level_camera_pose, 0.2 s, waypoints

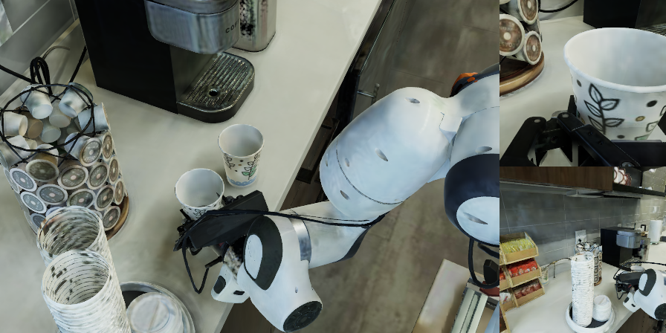R -92 941 693, -50 28 82, 85 -3 53, 74. Camera 996, 0 77 64, 100 0 0
R477735423450528582585497553074

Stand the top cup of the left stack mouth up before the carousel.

R477736423449526582585500553034
